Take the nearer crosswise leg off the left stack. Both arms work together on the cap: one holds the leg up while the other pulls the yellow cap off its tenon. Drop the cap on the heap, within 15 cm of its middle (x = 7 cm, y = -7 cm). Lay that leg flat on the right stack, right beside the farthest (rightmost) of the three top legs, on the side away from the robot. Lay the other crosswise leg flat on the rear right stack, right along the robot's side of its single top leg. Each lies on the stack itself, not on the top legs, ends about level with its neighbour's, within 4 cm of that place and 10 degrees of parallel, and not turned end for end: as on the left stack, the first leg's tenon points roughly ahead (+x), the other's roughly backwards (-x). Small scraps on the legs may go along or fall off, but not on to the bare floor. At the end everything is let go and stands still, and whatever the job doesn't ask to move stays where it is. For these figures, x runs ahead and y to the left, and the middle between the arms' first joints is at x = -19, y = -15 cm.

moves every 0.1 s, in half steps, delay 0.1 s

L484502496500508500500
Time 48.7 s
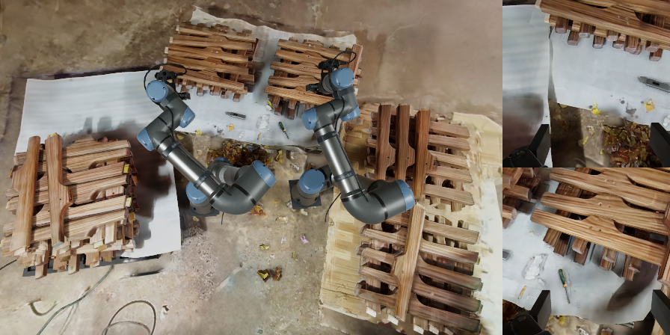C569 R584784461494587549600502508088 L416784450497587550600500506087

L469504490502516500500
L444508484502528500500
L432508481504536501500
L411510474504546501500
L399514468504552499500
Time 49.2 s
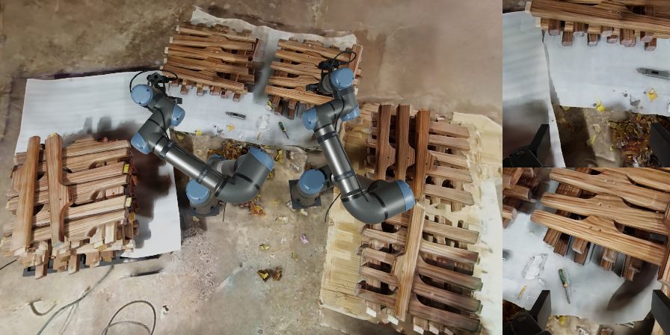C569 R584784461494587549600502508088 L407786447507586551599500488087

L386516464504560499500
L382516462506562499500
L378516459506564499500
L381518457504562499500
L381520453505564497500
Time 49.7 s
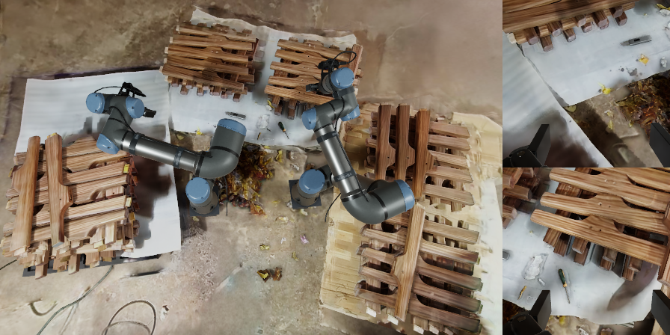C569 R584784461494587549600502508088 L382790439530584545583500444087

L382520451505564497500
L380520447505564497500
L382520445503562496500
L385520442503562496500
L385520442503564494500
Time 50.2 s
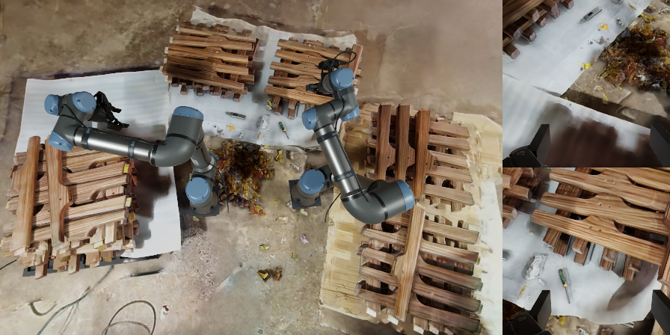C569 R584784461494587549600502508088 L355794427551582527546500411087

L385520440503564496500
L385522438501564494500
L388522434501562496500
L388522432499564494500
L390522430499564496500
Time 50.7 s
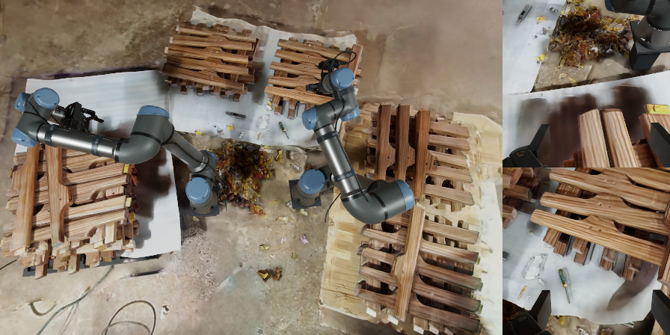C569 R584784461494587549600502508088 L330798413561579499498501400087

L389522428499564494500
L393524427499562494500
L391524426499564494500
L394524423499564496500
L394522423499564496500
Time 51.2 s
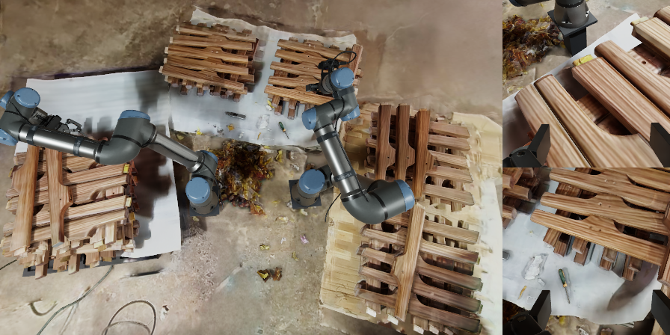C569 R584784461494587549600502508088 L308803399558577472455501411087

L396522419497562495500
L396522417496562497500
L400522418496562497500
L406522420496560497500
L421514429496552497500
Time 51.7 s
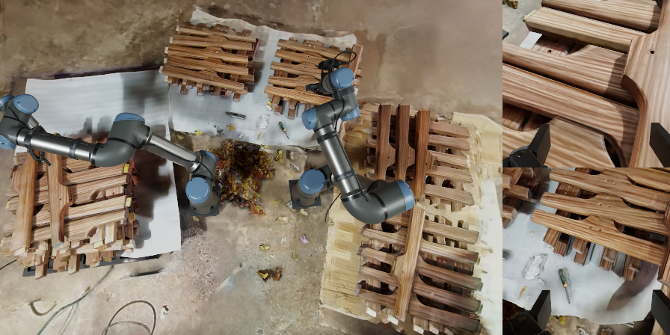C569 R584784461494587549600502508088 L282809379536574444415501447087

L432512436496544499500
L448508451498534500500
L459506460498528500500
L479500479498514500500
L491498491
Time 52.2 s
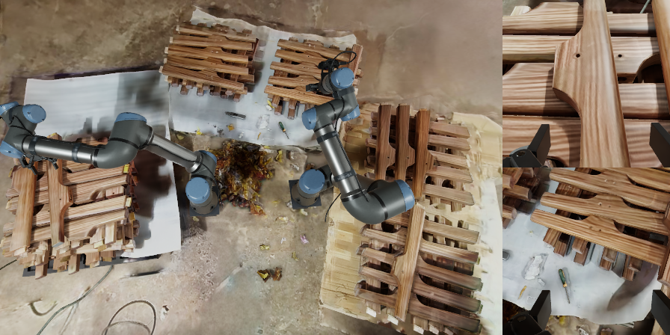C569 R584784461494587549600502508088 L269812367519573434403502475087

hold
hold
hold
L498516498
L499530496
L499548494
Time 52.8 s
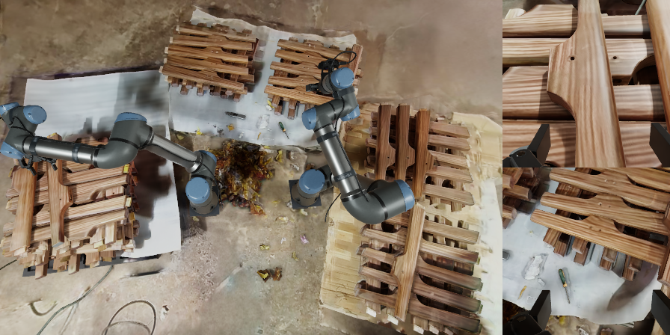C569 R584784461494587549600502508088 L268813367518572433403501475087

L499550492
L501550494
L501548496
L502542498
L500536498502502500500
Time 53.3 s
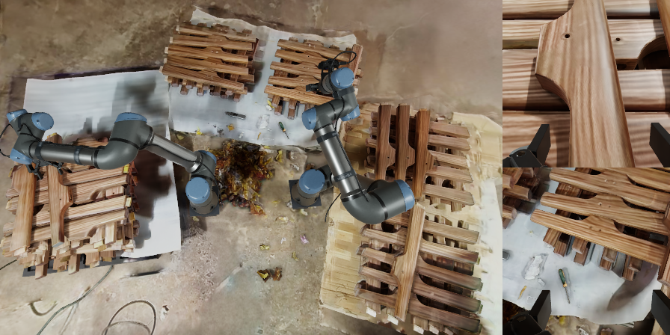C569 R584784461494587549600502508088 L268825366518572433403501475087

L500528498
L500520498
L502510498
hold
hold
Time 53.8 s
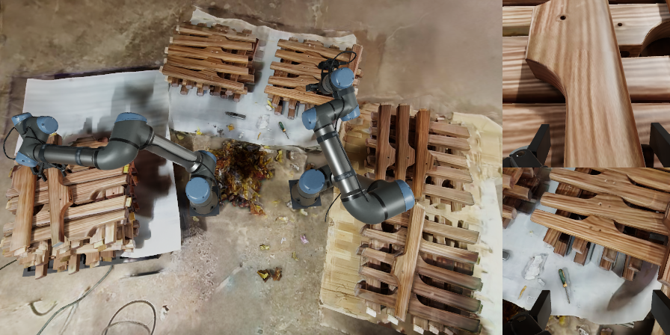C569 R584784461494587549600502508088 L268830366517573434403502476087

L500496498
L500496498
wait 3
L500498500500500502460
L500498500500500500460
L500498500500500500460
L500498502500500500460
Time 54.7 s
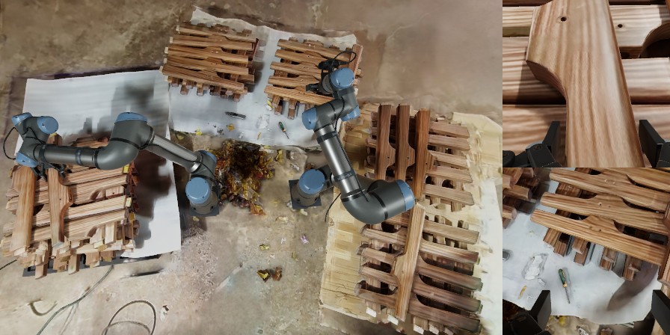C569 R584784461494587549600502508088 L268830366517573434403501476064

L500504502500500500460
L500502500500500500460
L500502500500500500460
hold
L500490502
L502478502
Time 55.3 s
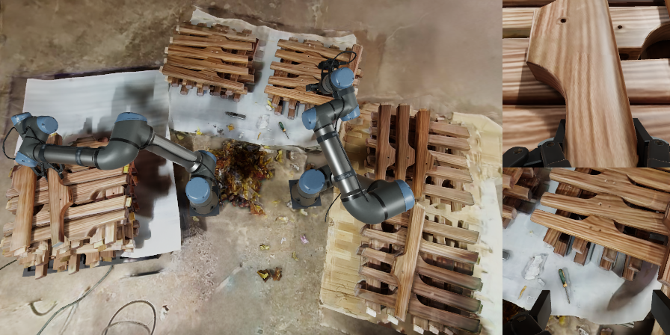C569 R584784461494587549600502508088 L268829366517573434403501476057

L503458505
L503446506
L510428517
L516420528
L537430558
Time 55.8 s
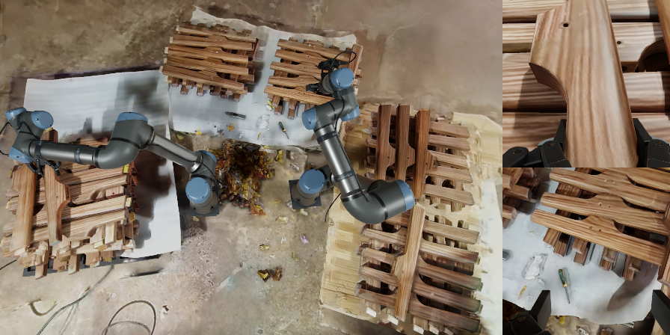C569 R584784461494587549600502508088 L270819367517573434403501476057

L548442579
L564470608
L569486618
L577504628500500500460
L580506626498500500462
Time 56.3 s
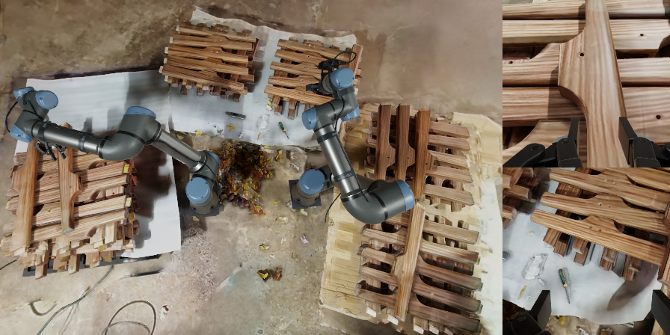C569 R584784461494587549600502508088 L282810388517573434403501476030

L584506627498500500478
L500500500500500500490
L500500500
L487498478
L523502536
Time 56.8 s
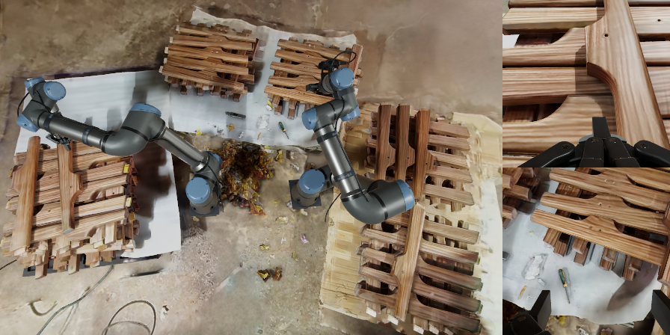C569 R584784461494587549600502508088 L289811399517573434403501476000

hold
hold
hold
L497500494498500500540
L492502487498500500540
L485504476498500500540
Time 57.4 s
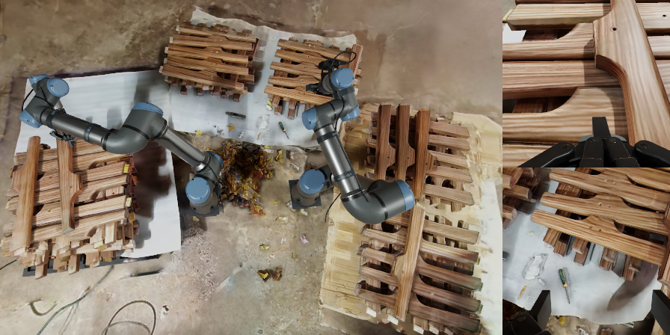C569 R584784461494587549600502508088 L291811401517573433403501476007

L480506471500500500540
L477508463500500500540
L473508458500500500540
L469508449500502500536
L465504445500502500523
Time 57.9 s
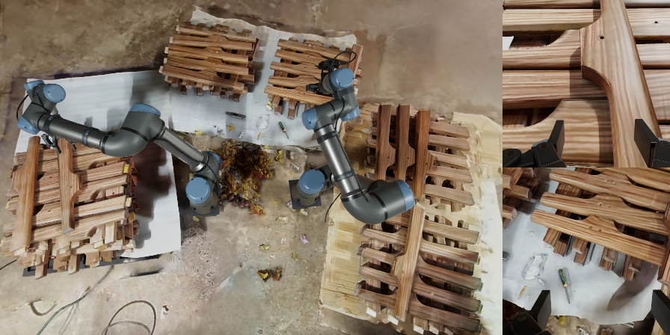C569 R584784461494587549600502508088 L286812393517572433403501476071

L464512439500502500510
L462516436
L470538452
L480550469
L493562489
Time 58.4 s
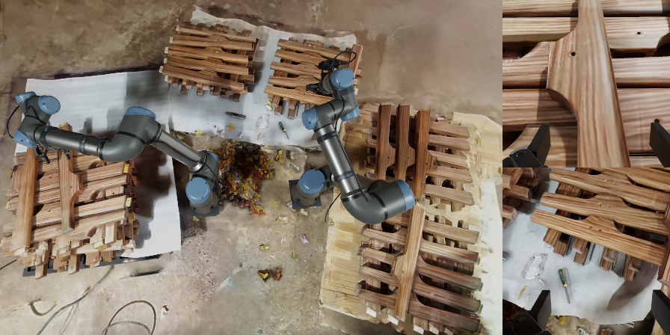C569 R584784461494587549600502508088 L278815381516573433403500477087

L497558495
L500550500
L500544500
L500534500
L500528500
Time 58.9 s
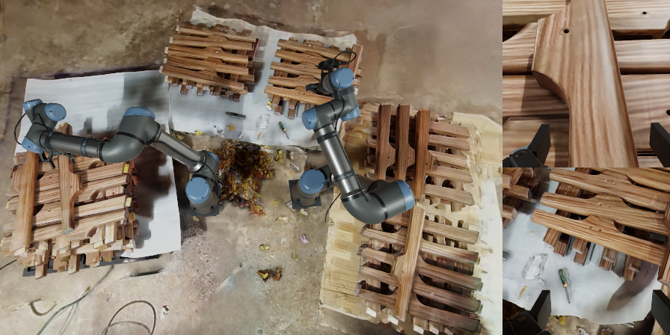C569 R584784461494587549600502508088 L278827380516573433403500477087

L500516500
L500510500
hold
hold
hold
hold
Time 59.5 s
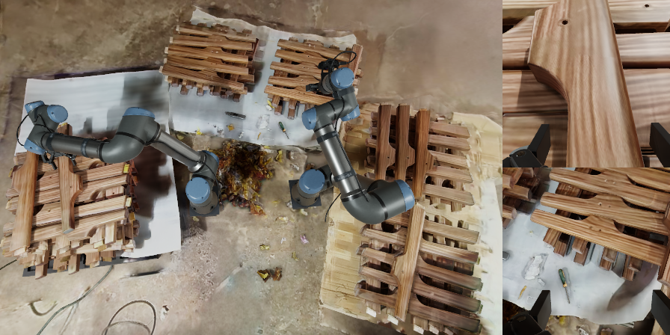C569 R584784461494587549600502508088 L278830380516573433403500477087

hold
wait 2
L500502502500500500460
L499502504500500500460
L499502504500500502460
L500500502500500502460
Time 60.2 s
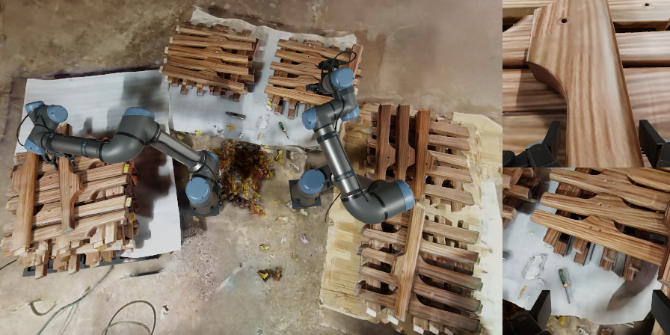C569 R584784461494587549600502508088 L277830380516572433403500477064

L500502502500500500460
L502500502500500500460
L502500502500500500460
hold
L502488502
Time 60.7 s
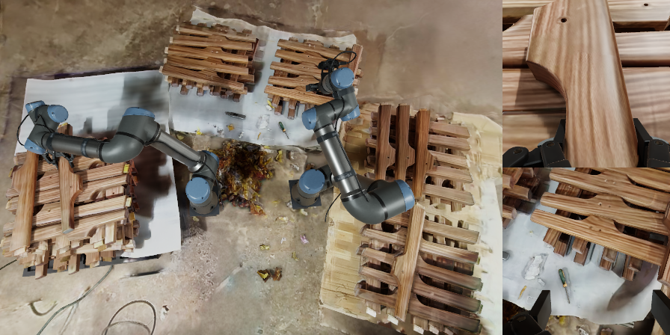C569 R584784461494587549600502508088 L277830380516572433403500477057

L502478502
L503456505
L503442506
L510424516
L517418525
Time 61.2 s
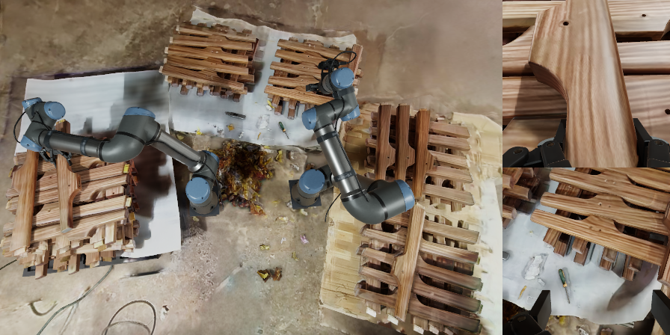C569 R584784461494587549600502508088 L278823381516572433403500477057

L533426553
L546440575
L563468603
L571486615
L578500624
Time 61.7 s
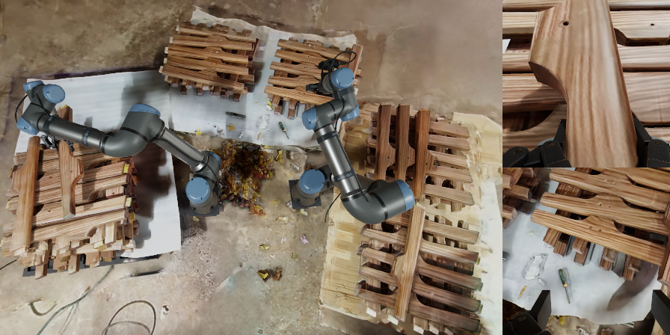C569 R584784461494587549600502508088 L286811393516572433403500477057

L580502622
L584504621
L587508619
L589510617
L591512615
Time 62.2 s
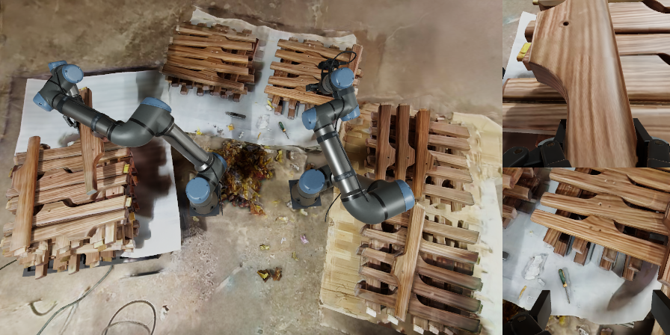C569 R584784461494587549600502508088 L306813423516572433403500477057

L596514612
L598514610
L603516605500490500490
L605518603500482500490
L612520598500474500490
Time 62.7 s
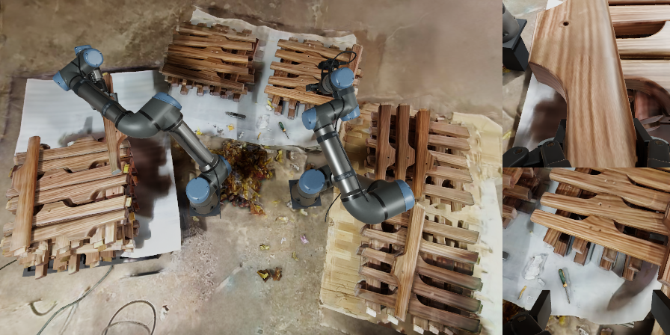C569 R584784461494587549600502508088 L328816448518572433403500474057

L612522594498472500490
L617524587498472500490
L620526583498472500490
R487506504498508500500 L627528576500472500490
R473510508496516499500 L630530570500470500490
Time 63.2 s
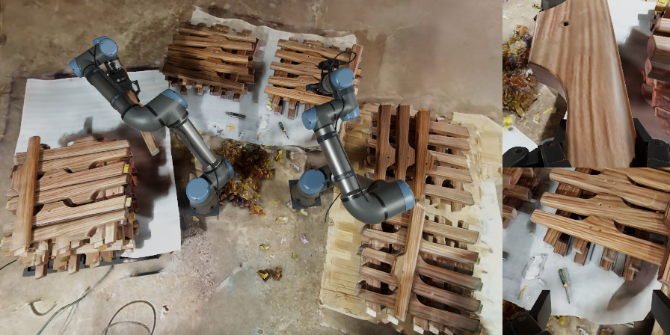C569 R584784461495587549600502508088 L354822469532572438411500454057

R449518515490528501500 L635528561500472500490
R439520520488534500500 L636520553500472500490
R424528526486542500500 L641516546500472500490
R418530527486546500500 L642516540500472500490
R411532528485548504500 L647512534500472500490
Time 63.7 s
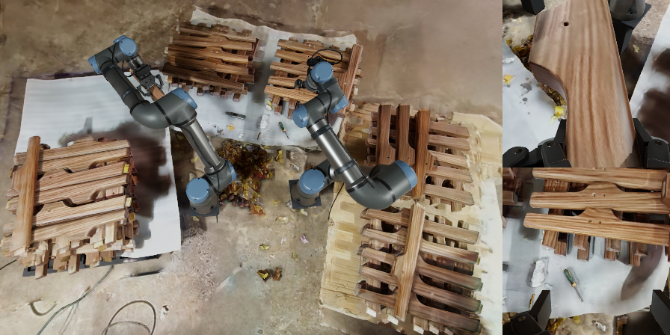C569 R571789465506591542599501483088 L384828482545571446424500435057

R412532526485548504500 L648512528500472500490
R412532526485548506500 L648508524500470500490
R412532526485550506500 L647508520500472500490
R411532528487550508500 L649504514500472500490
R411532528487550508500 L650504510500472500490
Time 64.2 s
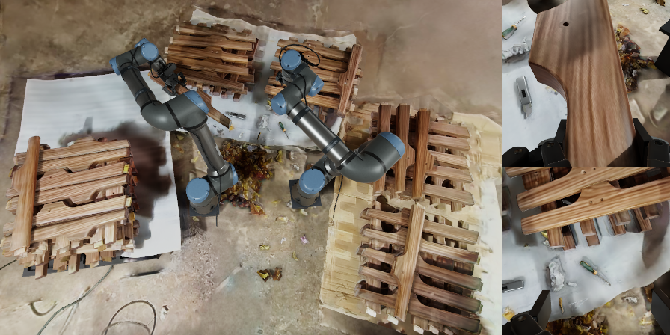C569 R552796471515595527585501447088 L417831488556571457440499420057

R411532528489548509500 L651502507500472500490
R410532526488548511500 L649502506502472500490
R410532526490548511500 L649500502502472500490
R410532526490550513500 L648498498500472500490
R409532528490550513500 L640496495500472500490
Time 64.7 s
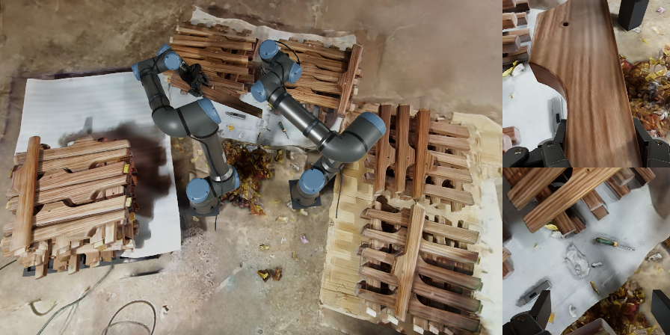C569 R534802477515598513562501422088 L447833489563571469457500410057

R409532528490548513500 L632496494500474500490
R407532528492548515500 L614496495502478500490
R409532528494548515500 L604496496500482500490
R416530527496546514500 L583496495500484500490
R422528526498542512500 L575496494500486500490
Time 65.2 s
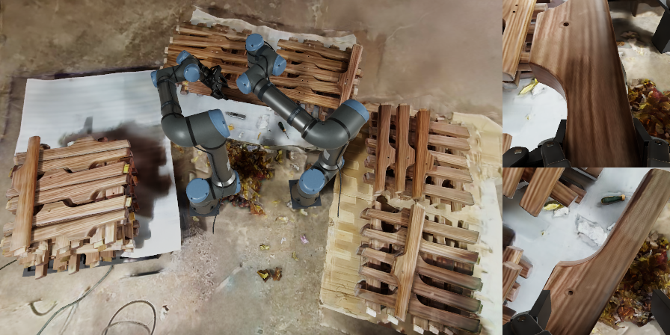C569 R512810483506600502524500403088 L477833488568571482476499403057

R437522518499532510500 L555496495502488500490
R449518515499526510500 L547496496502492500490
R473508508499514504500 L524496499
R487504504500506502500 L512496500
L502496500
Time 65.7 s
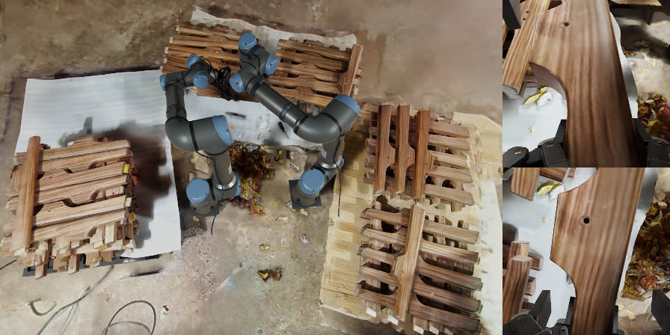C569 R500814487500600500503500400088 L488833487569571487482499402057

L502496500
L502496500
hold
hold
hold
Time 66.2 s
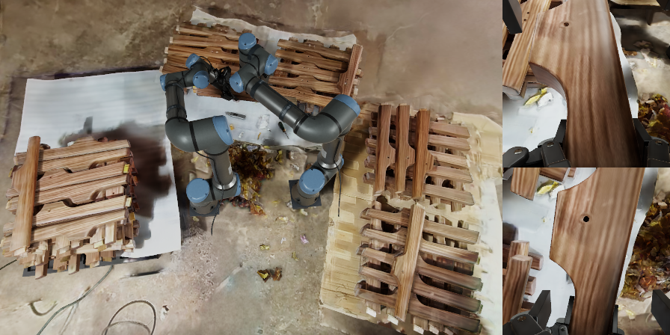C569 R500814487500600500504500400088 L488832487569571487483499402057

hold
R494516501
R486530500
R480550499500502500500
R478558499
R482564500500502502500
R488562498
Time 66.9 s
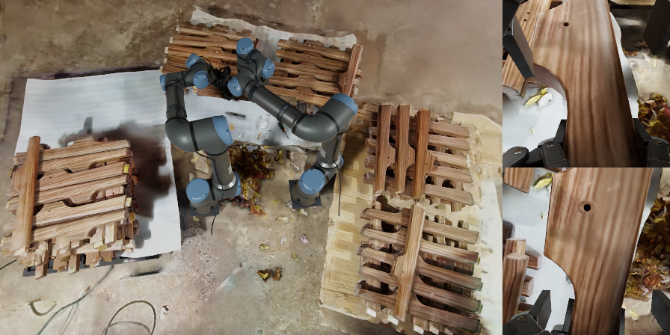C569 R497822487500600500503500400088 L488832487569571488483500402057

R492554497
R496548499500502500500
R496538499
R498530500
R498516498
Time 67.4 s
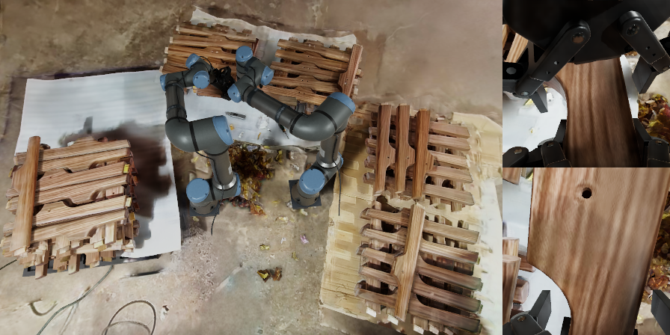C569 R495833487499600500502500400088 L488832487569571488483500402057

R498508498
hold
hold
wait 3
R500500500500500500460
R500500498500500500460
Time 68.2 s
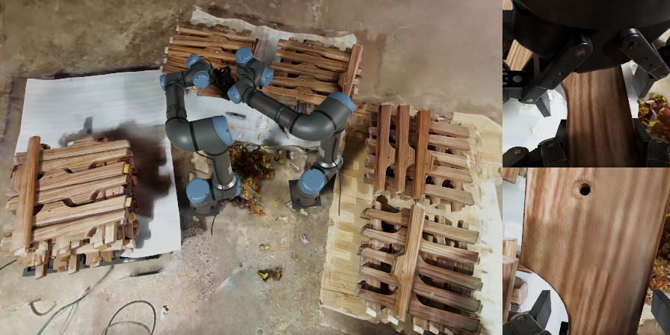C569 R495834487499600500502500400087 L488832487569571488483500402057

R500500498500500500460
R500500498500500500460
R500498500500500500460
R500498500500500500460
R500498500500500500460 L500500500500500500530
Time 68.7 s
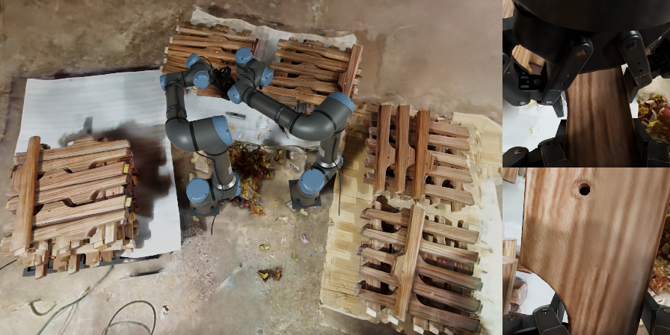C569 R495835487499600500502500400065 L488832487569571487483499402057

L500500500500500500530
L500500500500500500530
L498502500500500500525
L486488502500500500512
L473476504
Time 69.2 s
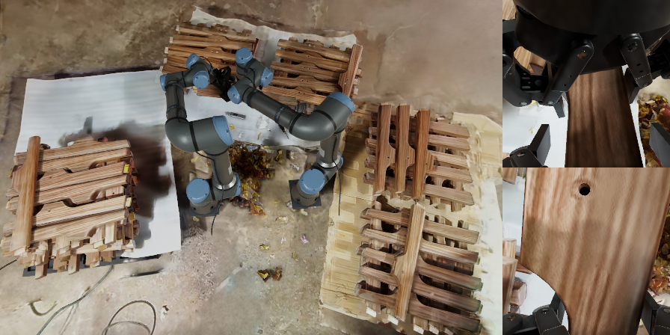C569 R495835487499600500502500400065 L488832487569571488483500402087

L453454508
L442444510
L415436515500498502500
L397438518499498504500
L372460521499496506500
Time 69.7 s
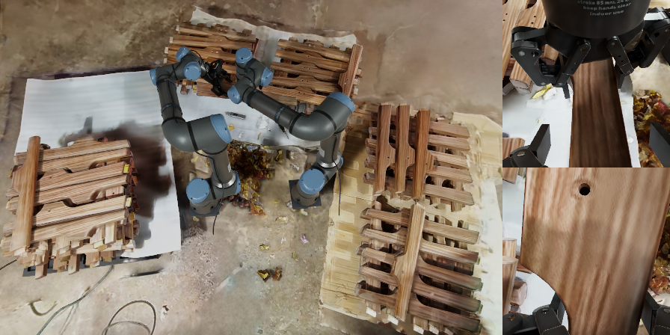C569 R495834487499600500502500400065 L475821489569572488483500401087

L362480521501498508500
L354496520501496508500
L354496520501498508500
L358506519499496506500
L362512517499498506500
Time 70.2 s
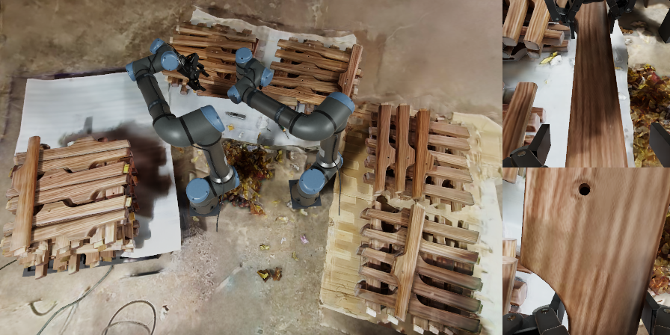C569 R495834487499600500502500400065 L448816494565575490485500401087

L383522514499498506500
L399528512
L428530510499498504500
L440530508
L469518504
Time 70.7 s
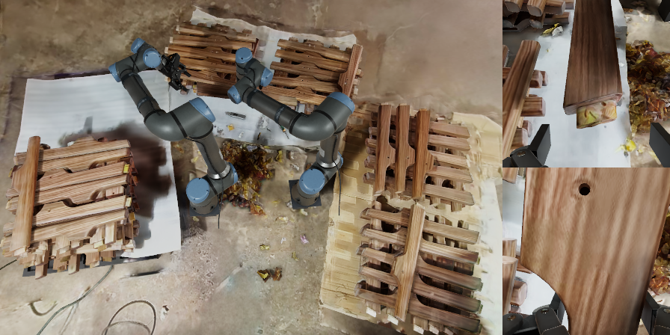C569 R495834487499600500502500400065 L422820497562578491487499401087

L486510502
hold
hold
L498504500
L498504500
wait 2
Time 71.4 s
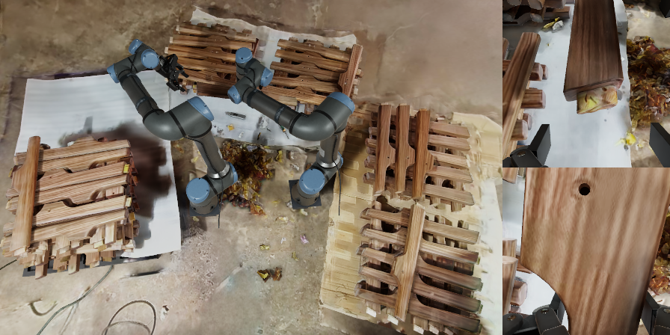C569 R495834487499600500502500400065 L419822498562578491487499401087

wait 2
L512508498
L523516495500500502500
L533526494
L533528494
L529528496502500502500
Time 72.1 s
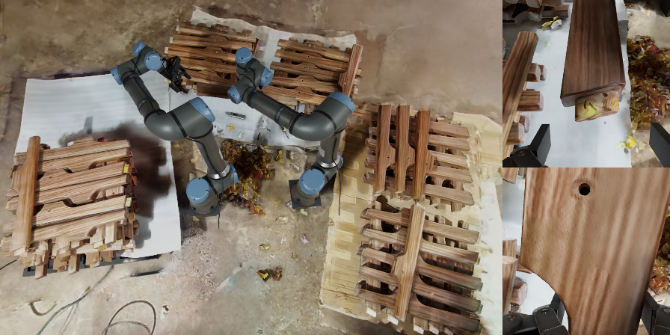C569 R495834487499600500502500400065 L422825497561579491487499401087

L525526497
L518518498
L514516498
L510506497
L506502499
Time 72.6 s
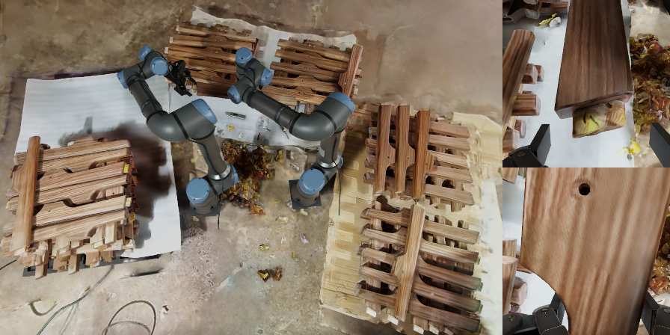C569 R495834487499600500502500400065 L427831496560579492487499401087

hold
hold
hold
L500498500500500502460
L500498500500500502460
L500500500500500502460
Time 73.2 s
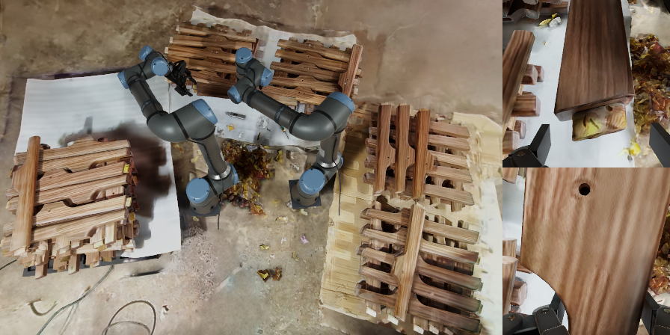C569 R495834487499600500502500400065 L427831496560580492487499401079

L500498502500500500460
L500498502500500500460
L500500500500500500460
L500502500500500500460
L500502500500500500460
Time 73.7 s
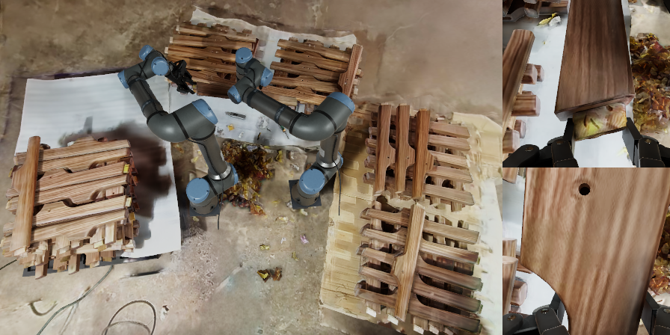C569 R495834487499600500502500400065 L427831496560580492487499401045

L500500500500500500460
hold
L496500499
L494500501
L488500502
L482500502
L475500503
L471502502
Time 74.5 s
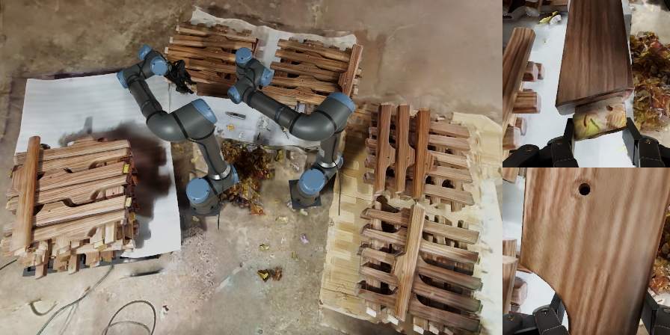C569 R495834487499600500502500400065 L425831496560580492487499401045

L465502505
L461502505
L449500505
L439502502
L448506467500504500490
